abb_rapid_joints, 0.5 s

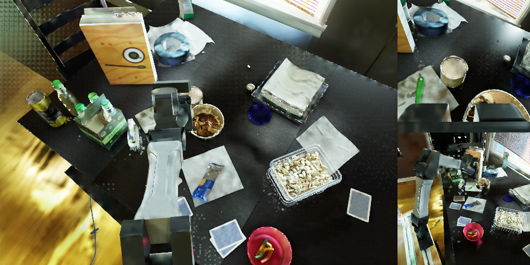R joints 22 117 90 -9 14 -2, 526 171 154, 81 7 -58, 20 -96 17, 4. Camera 148 1 805, 46 17 -87, 31 -95 -1
MoveAbsJ [22.4,117.2,90.3,-9.5,14.1,-1.5], vmax, fine, tool0;
g_MoveTo 3.7;

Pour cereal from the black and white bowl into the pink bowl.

MoveAbsJ [17.4,102.0,73.2,-10.1,17.9,9.3], vmax, fine, tool0;
g_MoveTo 0.0;
